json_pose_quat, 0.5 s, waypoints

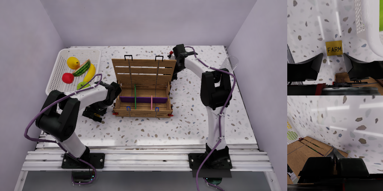R 442 -96 43, 18 51 -84, -3 -85 -52, 0. L 242 268 32, 9 63 -77, 99 -15 -2, 77. Camera -118 14 850, 50 0 -87, 0 -100 0
{"right": {"position": [0.442, -0.096, 0.043], "rotation": [0.268, -0.959, 0.038, -0.083], "gripper": 0.000}, "left": {"position": [0.242, 0.268, 0.032], "rotation": [0.225, -0.717, -0.610, -0.251], "gripper": 0.077}}

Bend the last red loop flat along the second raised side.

{"right": {"position": [0.439, -0.120, 0.040], "rotation": [0.269, -0.959, 0.041, -0.076]}, "left": {"position": [0.247, 0.265, 0.019], "rotation": [0.214, -0.717, -0.611, -0.258]}}
